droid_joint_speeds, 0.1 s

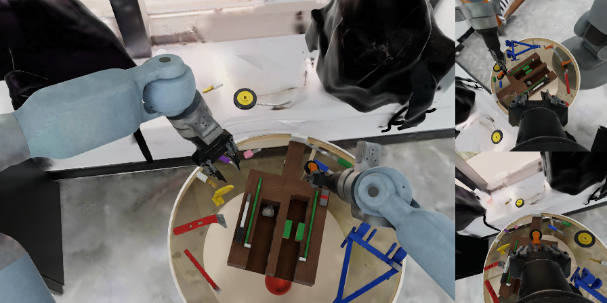R joints -140 -52 102 95 144 -34 35, 558 -24 207, 29 39 -88, 32 -90 -29, 24. L joints -73 -44 108 -95 -50 -3 62, 460 147 297, -4 -42 -91, -89 43 -16, 37. Camera 129 17 1232, 37 15 -92, 39 -92 0

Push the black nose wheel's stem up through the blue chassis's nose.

[-0.08, 0.34, 0.12, 0.08, -0.10, -0.35, -0.67, 1.00, 0.15, 0.24, -0.07, -0.02, 0.28, -0.74, -0.25, 0.65]
